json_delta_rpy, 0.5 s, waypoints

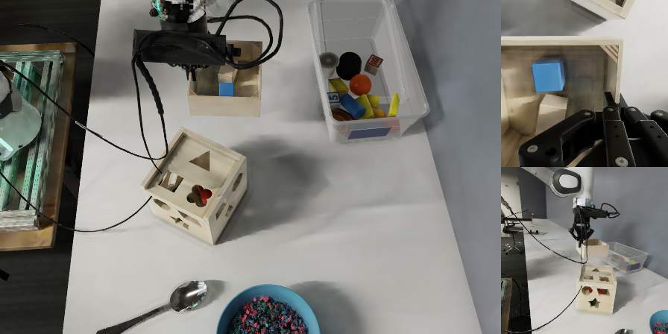R 460 -88 202, -1 2 -100, -99 10 2, 5. Camera 530 -640 884, 3 46 -89, 100 -7 0

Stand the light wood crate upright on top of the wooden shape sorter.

{"arm": {"position": {"x": -51.2, "y": -127.3, "z": 19.3}, "rotation": {"roll": -1.4, "pitch": -0.7, "yaw": 0.5}, "grip": 0.00}}
